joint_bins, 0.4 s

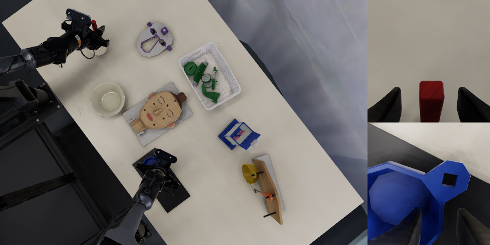R joints 30 95 -36 1 36 1, 196 -189 33, -1 -1 -100, 43 -90 0, 28. L joints 3 85 -34 72 20 -97, 334 360 127, 61 36 -71, 51 -86 0, 44. Camera 348 -131 1175, 3 3 -100, 80 -60 0

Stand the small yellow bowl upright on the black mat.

126 109 117 128 157 127 72 115 98 124 60 153 193 115
